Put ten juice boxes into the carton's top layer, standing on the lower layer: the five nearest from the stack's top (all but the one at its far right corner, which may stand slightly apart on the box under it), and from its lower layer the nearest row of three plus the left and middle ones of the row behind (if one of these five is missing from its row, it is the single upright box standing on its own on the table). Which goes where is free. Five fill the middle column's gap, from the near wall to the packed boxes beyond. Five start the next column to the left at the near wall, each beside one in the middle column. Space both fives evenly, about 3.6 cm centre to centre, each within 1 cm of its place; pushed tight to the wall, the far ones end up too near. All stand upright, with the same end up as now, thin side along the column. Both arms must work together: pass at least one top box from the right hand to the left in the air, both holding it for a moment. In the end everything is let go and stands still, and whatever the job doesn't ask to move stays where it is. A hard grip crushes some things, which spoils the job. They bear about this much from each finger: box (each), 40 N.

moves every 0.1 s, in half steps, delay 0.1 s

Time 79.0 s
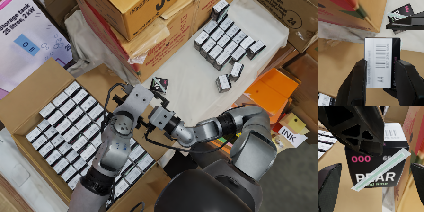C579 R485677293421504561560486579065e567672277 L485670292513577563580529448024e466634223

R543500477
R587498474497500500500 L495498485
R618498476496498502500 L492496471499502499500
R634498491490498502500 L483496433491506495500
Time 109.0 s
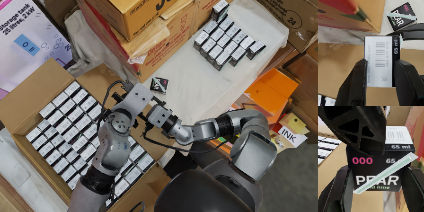C579 R483676294420499560560486579040e566674276 L485669292515577562576531443023e466634223

R500500500501500499518
R500500500501500499518
R500500500500500500511
L494498503
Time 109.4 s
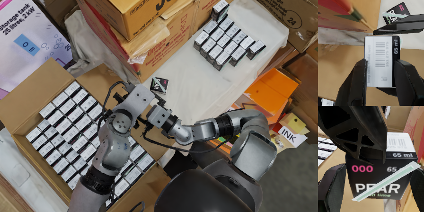C579 R483676294420499560560486579056e566674276 L486670292517578560575529441023e466634223

L494498503
L496498502
L496498502
R522502491
R543502480
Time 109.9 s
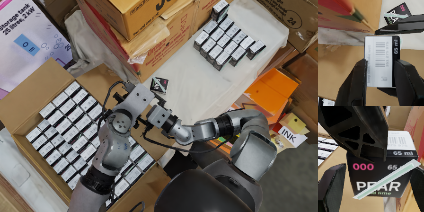C579 R483676294420499560560486579057e567673275 L485669292516578561575530441023e466634223

R584506480497500500500 L491498489
R611508486494502500500 L486496476499500499500
R628514509492504500500 L472494444493504496500
R626510532490506505500 L466494419487506491500
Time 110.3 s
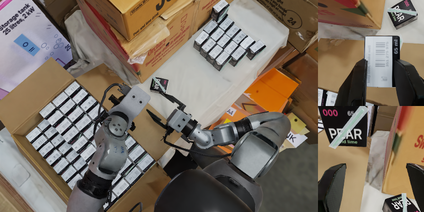C579 R500681292421505562560485578057e580666273 L482669289515578561576530442023e464633220

R625518550489508503500 L460496405485508489500
R628524559486510501500 L465500402484512491500
R630528563486512501500 L464504404484512491500
R633530566487512499500 L461506404484512491500
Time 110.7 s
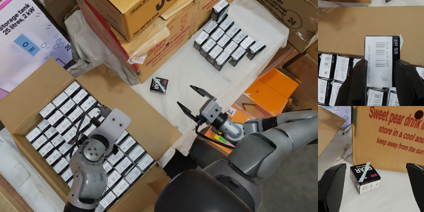C579 R523685299424510564563490577057e592651271 L473667273520582554576522439023e460631205

R637534567487512496500 L460512405484512491500
R644536568487512493500 L458514404484512491500
R648538566486514492500 L457516405484510491500
R654540566487516491500e504510484 L454516406484510491500
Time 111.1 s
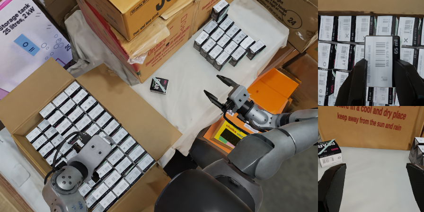C579 R545691310427517566567496575057e594646270 L464668255527585546574512434023e461629190

R657540566488516489500e503522476 L454516406486510492500
R661538570488518489500 L452516404486510492500
R640530561490516488500 L462514421488508492500
R617522548491514489500 L468512438490506493500
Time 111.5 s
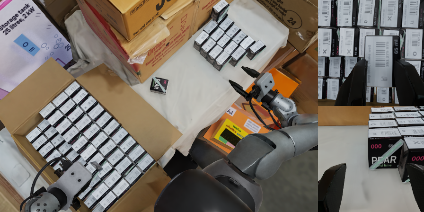C579 R567698320431524568570501571057e594650268 L455670239532587537571504430023e464630181

R576510527495510490500 L484508464494502495500
R550502514497508492500 L494506483
R531498504498506493500 L503504494
R524498503500504494500 L504506496
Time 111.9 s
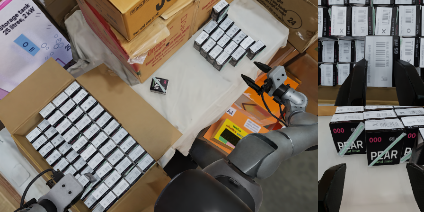C579 R576701324434528569573502569057e592655267 L452671233533588535570502429023e465630179

R524498503501504493500 L504506496
R521498503500506494500 L504506496
R516498501 L503504497
R510498501
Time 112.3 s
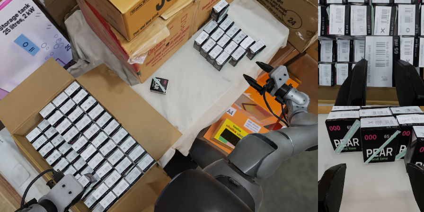C579 R578700324435529570573501568057e592654267 L452671233534588534570501429023e465630179

R504500501
hold
hold
hold
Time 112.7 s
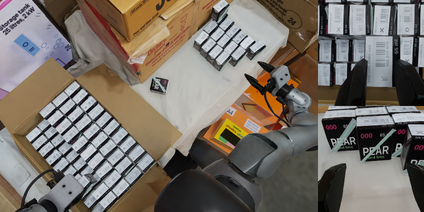C579 R579700324436529571574500567057e593654267 L452671233534588534570500429023e465630179

hold
R493504507 L500510500
R489510515500498500500 L501524501
R484516520 L500540503
R482522522 L500550506
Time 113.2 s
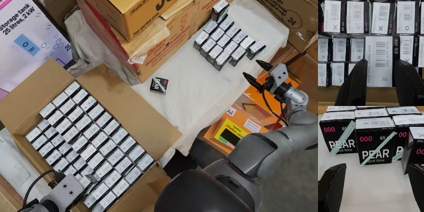C579 R578701327436528571574500567057e591656268 L452674232535588533571499429023e465631179

R481522518499496499500 L505552507500504500500
R482520519 L505550507497502500500
R488516513 L506540505
R489512509e493512496 L504534501497500500500
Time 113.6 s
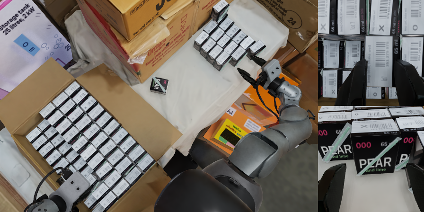C579 R574704331435528570573500568057e588660271 L454683233537587532570497429023e464634180

R492510506e497508494 L503526500
R492504509 L501522501
R493502510 L499516501
R490504507 L499512501
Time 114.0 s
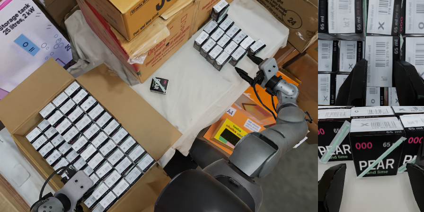C579 R573705332434529569573500569057e586661271 L454688233537587531570495429023e464635180

R490502507 L499508501
R490502507 L499504501
R490502507 L499504501
R488502508 L499504501
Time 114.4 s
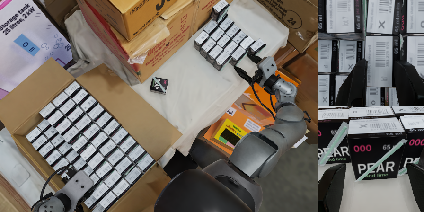C579 R572705333435529570573500568057e586662272 L454689233537587531570496429023e463636181

R493502505 L499504501
R497500503 L499504501
hold
R496500502
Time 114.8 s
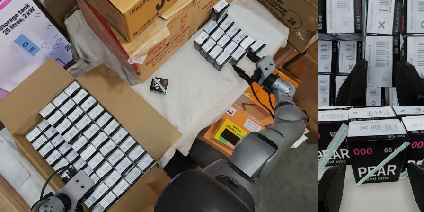C579 R571706334435529570573500568057e585662272 L454689233537587531570496429023e463636181

R496500502
R496500502
hold
hold
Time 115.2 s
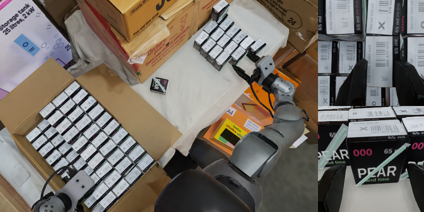C579 R571706334435529570573500568057e585662273 L454689233537587531570496428023e463636181

hold
R499500501
R496498504
R497500503
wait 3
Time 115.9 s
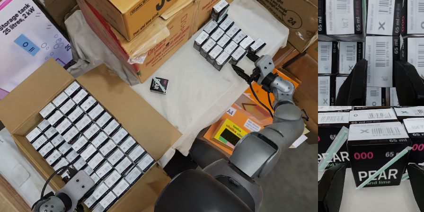C579 R570706335434529570573500569057e585662273 L455689233537587531570496428023e463636181

hold
R500500500500500500479 L499502499500500500514
R500500500500500500479 L499502499500500500511
R499500499500500500488 L500502497499500499506
R499500499500500500495
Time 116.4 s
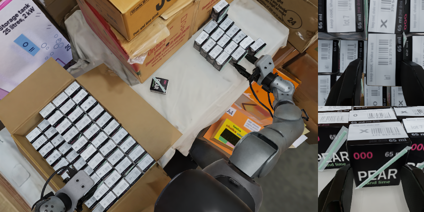C579 R570706335434529570573500569040e585662273 L454690233537588532570496429033e463636181

hold
hold
R500500500499500499506
R505480494 L499482501
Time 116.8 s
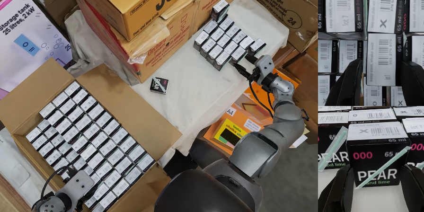C579 R570706335435529570573500568040e586661272 L454690233537587531570496429033e463636181

R511458488 L499468501
R502428480502500504500 L502446504501498501500
R488404478506500508500 L506434511
R461410475509498511500 L514440521504496501500
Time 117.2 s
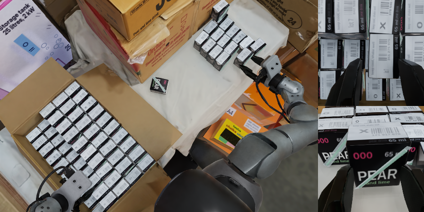C579 R574699331435534568572499569040e592651271 L453683233536588531570497429033e464634180

R440428474512498514500 L518452525506496500500
R400450464515494514500 L527464539507494501500
R375462453516492512500 L530470553510492504500
R353470441516490512500 L542476572513490504500
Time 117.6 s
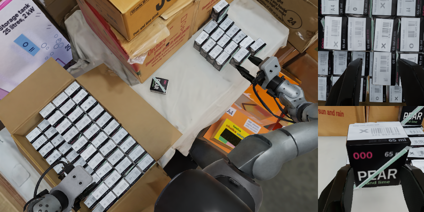C579 R563688326434527570572497570040e595639271 L457675238534587535572501430033e464631182

R353474435515490511500 L550476582514488505500
R352474434515488511500e496526502 L553476587516488506500
R353478432514488508500e496546499 L551478586516486506500
R352474436517490508500 L549478586516486506500
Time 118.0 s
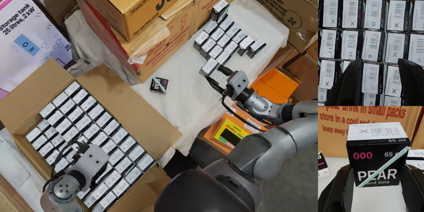C579 R538684316429518568568495573040e593641274 L465671253528585545575510434033e461630189

R352472436519488506500 L546476586514486508500
R357478433514490505500 L546476586516486509500
R360482430513490504500 L546476586516484509500
R360482430513490504500 L542474585517484508500e511516589
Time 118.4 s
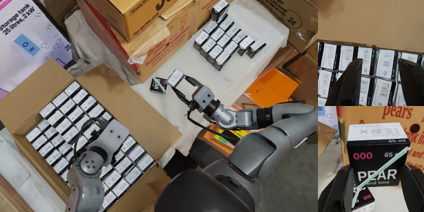C579 R511680306424507565564492576040e587655276 L475668270521581554578520440033e460631202

R361482432516490504500 L540472586517484508500e519516591
R389484443514492502500 L527474571516486506500
R415488457513494501500 L518478555510486507500
R457492476508496500500 L505484530507492504500
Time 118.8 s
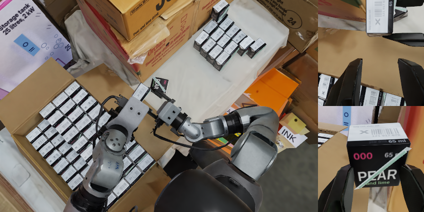C579 R488678296421501561560488579040e571670277 L483665284514577562580528448033e463633217

R480490487 L502490513
R494486495e497506492 L494492503
R496482496502500507500 L497492503
R494478497502500507500 L497492503
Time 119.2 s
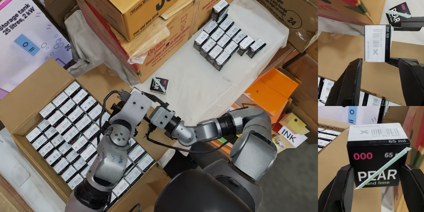C579 R485680294420502560559485579040e567673277 L484664286512576564581529450033e464633220

R493476499502498507500 L497494503
R494480497502498507500 L497494503
R497488497 L499496501
R499494499 L499496501
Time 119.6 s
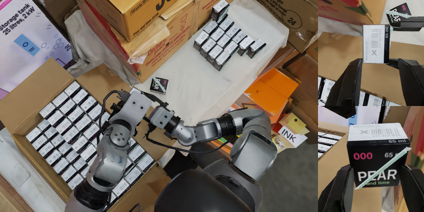C579 R484678294420500560559485579040e567673276 L484663286512576564581529450033e464633219

R499496499
hold
hold
hold
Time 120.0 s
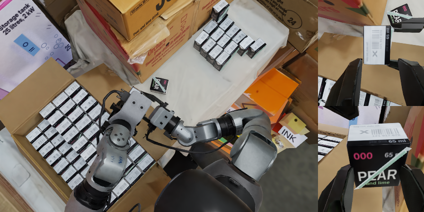C579 R484677293420499560559486579040e567673276 L484663286512576564581530450033e464633220

L500510508500500500516
L501520517500500500516
L504530525499500499509
L504538525
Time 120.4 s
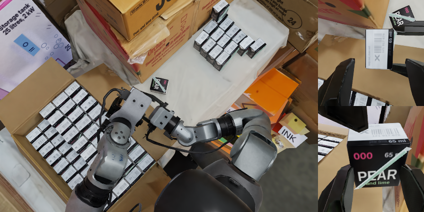C579 R484677293420499560559486579040e567673276 L484664288512575565581530450048e464634221

L504532522
L501526517
L503518508
L503512503
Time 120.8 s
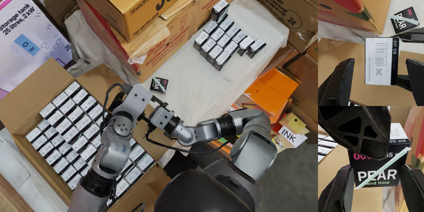C579 R484677293420499560559486579040e567673276 L484668292512575565582530451049e466636223

L503508500
L503506500
L504506498
L504506498
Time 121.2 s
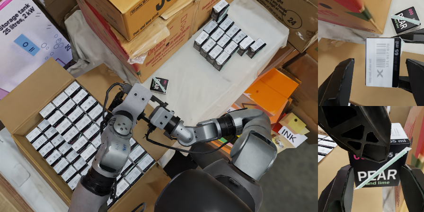C579 R484677293420499560559486579040e567673276 L484669292511575565582530451049e466636223

L503506497
L501504499
hold
hold
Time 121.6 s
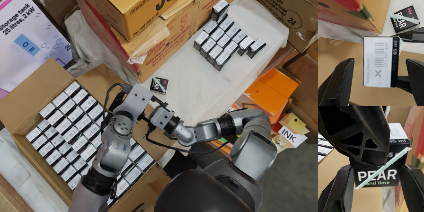C579 R484677293420499560559486579040e567673276 L485670292512576564582530450049e466636223

hold
L500500500500500500469
L500500500500500500469
L500500500500500500482
L501500499500500500494
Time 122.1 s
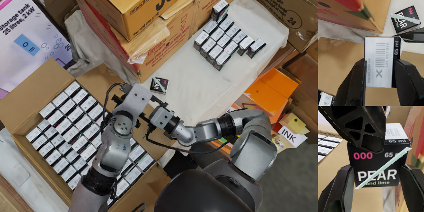C579 R484677293420499560559486579040e567673276 L484670292511575565582530451024e466636223

L500500500500500500495
L503500500500500500495
L501500499500500500495
L501500499500500500505
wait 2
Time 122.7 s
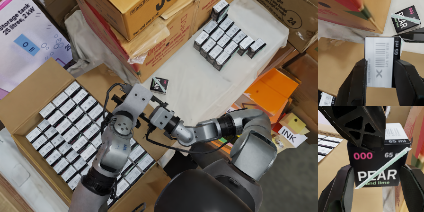C579 R484677293420499560559486579040e567673276 L484670292511575565582530451023e466636223

hold
R500500500499502499520
R500500500500502500520
R500500500500500500512
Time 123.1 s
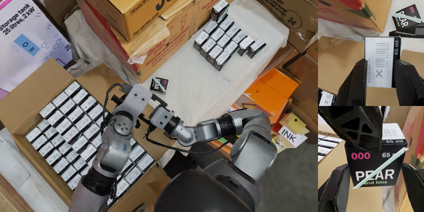C579 R484677293420499560560486579052e567673276 L484670292511576564582530451023e466636223

L500496503
L500496503
L500498503
hold
